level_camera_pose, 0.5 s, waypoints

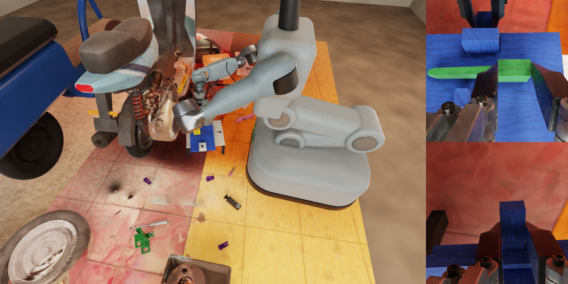R -86 1035 1094, 1 97 -26, 100 1 9, 18. L -52 987 1031, -6 76 64, 100 0 9, 25. Camera 1126, 0 76 65, 100 0 0
R479759523501597474600501509018 L487747508494576564600500509025

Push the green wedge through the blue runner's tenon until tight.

R479758523501597475600501509004 L487747508494576564600500509000
